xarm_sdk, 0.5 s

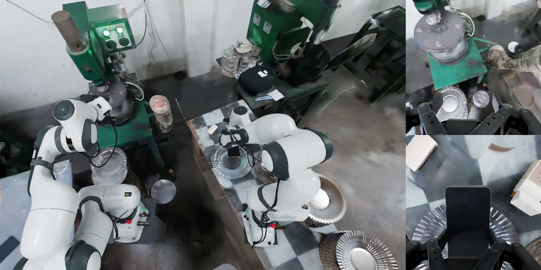R 402 -216 65, -3 -2 -100, 11 -99 1, 74. L 350 411 382, 46 1 -89, -1 -100 -2, 90. Camera -193 -41 1245, 49 1 -87, 3 -100 1
right.set_servo_cartesian([401.8, -215.6, 64.6, 179.3, 1.8, 6.1])
right.set_gripper_position(705)
left.set_servo_cartesian([350.5, 411.2, 382.2, -178.7, -27.4, -1.4])
left.set_gripper_position(849)

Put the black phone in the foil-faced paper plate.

right.set_servo_cartesian([345.1, -207.5, 62.8, 179.8, 0.0, 20.9])
right.set_gripper_position(321)
